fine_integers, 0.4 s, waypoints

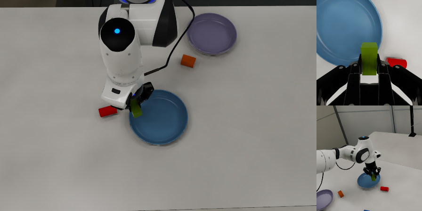R 702 18 91, 2 4 -100, 40 -91 -3, 28. Camera 1039 78 859, -40 2 -91, 0 100 2
70233,1800,9078,-30410,-6424,-492,2815

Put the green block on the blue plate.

72739,6305,4176,-30798,-5983,-10,37
